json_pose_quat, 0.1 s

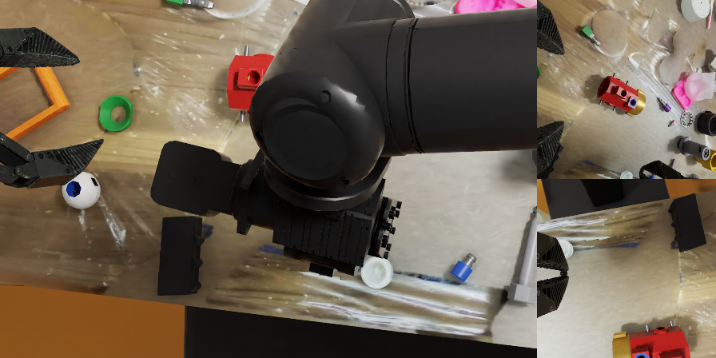R 175 -75 85, 0 8 -100, 97 -24 -2, 8. L 280 150 151, 19 -54 -82, -94 -34 0, 77. Camera 146 -210 901, 8 25 -96, 2 -97 -25
{"right": {"position": [0.175, -0.075, 0.085], "rotation": [0.031, -0.786, -0.617, -0.024], "gripper": 0.008}, "left": {"position": [0.280, 0.150, 0.151], "rotation": [0.174, 0.782, -0.546, 0.246], "gripper": 0.077}}

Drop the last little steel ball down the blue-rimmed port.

{"right": {"position": [0.207, -0.060, 0.097], "rotation": [0.059, -0.774, -0.628, -0.057], "gripper": 0.000}}
